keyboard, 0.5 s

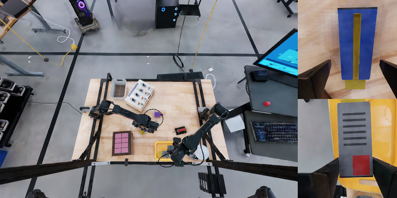R 185 951 -9, -19 95 -25, 4 26 97, 44. L -35 1018 191, 0 100 1, 93 0 -37, 72. Camera 1054, 0 91 40, 100 0 0

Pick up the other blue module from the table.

R> f27 s1 x15 L> a1 f8
